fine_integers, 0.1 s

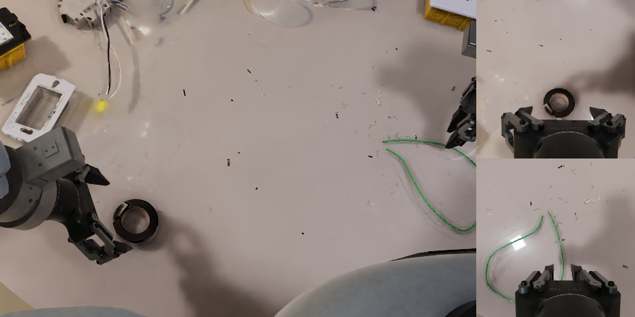R 416 -308 37, 0 2 -100, 94 -34 0, 29. L 284 213 64, 16 -51 -85, -95 -30 0, 97. Camera -17 204 868, 42 -17 -89, -8 -98 15
41617,-30802,3680,-25607,-17998,-157,2870,28421,21330,6366,22099,-16184,6338,9655

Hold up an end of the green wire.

41854,-31076,3593,-25599,-18171,-61,2754,28417,21329,6358,22103,-16191,6327,9540
